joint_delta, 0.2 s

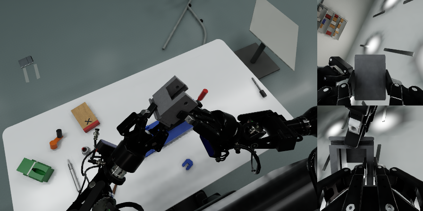R joints 30 -23 22 107 70 41 -13, 297 24 391, 37 72 58, -92 19 35, 14. L joints -28 45 -30 -104 8 -41 -30, 330 62 370, 35 -84 41, 40 53 75, 53. Camera 136 167 847, 40 -20 -89, -45 -89 0

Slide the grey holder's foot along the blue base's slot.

R500500500500500500500486 L500500500500500500500465
